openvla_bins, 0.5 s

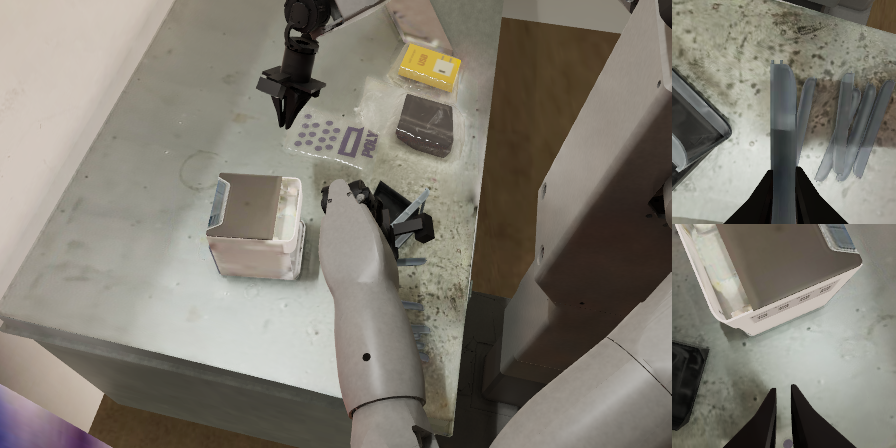R -97 -197 1086, -23 83 51, -89 -40 24, 9. L 94 67 1030, 36 47 80, 4 85 -52, 14. Camera 1058, 0 -52 -85

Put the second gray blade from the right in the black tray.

128 128 128 128 128 128 28 129 86 153 128 126 112 0
